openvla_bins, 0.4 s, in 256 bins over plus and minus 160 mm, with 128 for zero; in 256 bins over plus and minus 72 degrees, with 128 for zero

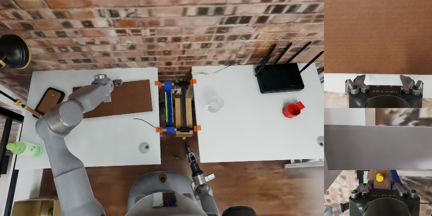R 152 225 1228, -31 -90 30, 1 31 95, 35. L -306 -161 1244, -5 -19 98, -99 11 -3, 86. Camera 1148, 0 -31 -95

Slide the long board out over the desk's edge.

128 128 128 128 128 128 85 127 166 115 128 128 130 216
